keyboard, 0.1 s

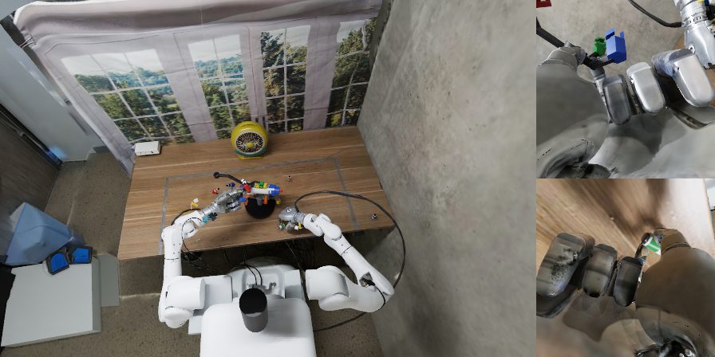R 60 1375 597, -11 99 -6, 45 0 -89, 13, tips -33 -154 235, -33 -176 236, -11 -149 138, 8 -150 135, 27 -154 126. L -119 1047 625, 83 -56 -1, 49 71 50, 7, tips -48 159 228, -48 174 229, -27 152 133, -6 155 129, 17 164 122. Camera 1406, -1 84 55, 100 1 0

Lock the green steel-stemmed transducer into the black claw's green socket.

R> d10 r23 k3 e1 j3 x13 L> x7
